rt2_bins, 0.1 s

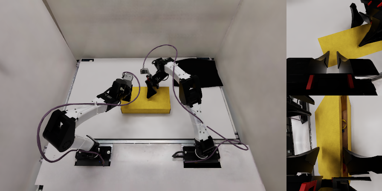R 363 -10 92, -33 74 -58, 83 -6 -55, 84. L 329 121 140, 78 -24 -58, -30 -95 -2, 28. Camera -209 2 946, 54 2 -84, 1 -100 -2

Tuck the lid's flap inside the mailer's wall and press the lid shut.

0 128 128 128 128 128 128 10 138 131 130 128 128 134 255
